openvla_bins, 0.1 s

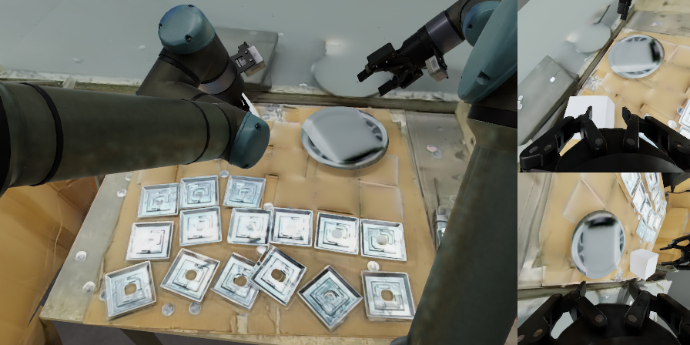R 271 -213 902, -64 43 63, -75 -20 -63, 88. L -33 -138 829, 26 23 94, 46 82 -33, 65. Camera 663, -2 -64 -77

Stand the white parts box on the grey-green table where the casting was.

128 128 128 128 128 128 255 103 123 125 135 122 137 191
